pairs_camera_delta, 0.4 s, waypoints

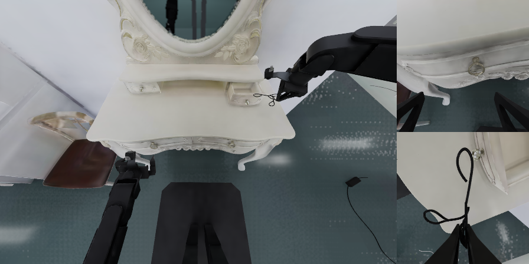R 329 -138 449, 2 40 92, 38 -85 36, 10. L -262 120 513, -12 -48 87, 99 5 16, 99. Base. Camera 466, 0 -49 -87

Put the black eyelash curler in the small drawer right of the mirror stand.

R: position x=-54 y=-129 z=+61 rotation rx=+8.6 ry=-9.3 rz=-23.7 grip=-10 | L: position x=+0 y=+0 z=+0 rotation rx=+0.0 ry=+0.0 rz=+0.1 | base forward=+0 left=+0 turn_left=+0.0
